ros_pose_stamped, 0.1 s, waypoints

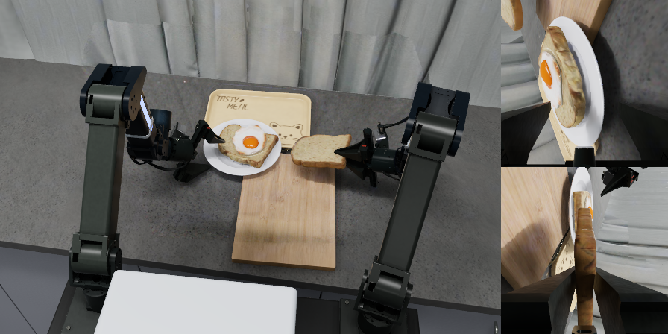R 428 -192 111, 35 90 -27, 12 25 96, 16. L 462 116 46, 47 -69 -55, -33 45 -83, 83. Camera -422 -67 1015, 66 7 -75, 10 -100 0
right_pose: {position: {x: 0.4283, y: -0.1920, z: 0.1105}, orientation: {x: 0.154, y: 0.783, z: 0.593, w: 0.106}}
right_gripper: {position: 0.0157}
left_pose: {position: {x: 0.4618, y: 0.1160, z: 0.0460}, orientation: {x: -0.269, y: 0.839, z: -0.453, w: 0.137}}
left_gripper: {position: 0.0827}

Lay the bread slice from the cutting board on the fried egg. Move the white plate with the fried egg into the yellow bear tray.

right_pose: {position: {x: 0.4281, y: -0.1922, z: 0.1104}, orientation: {x: 0.153, y: 0.784, z: 0.591, w: 0.106}}
right_gripper: {position: 0.0142}
left_pose: {position: {x: 0.4673, y: 0.1094, z: 0.0457}, orientation: {x: -0.272, y: 0.837, z: -0.454, w: 0.138}}
left_gripper: {position: 0.0833}
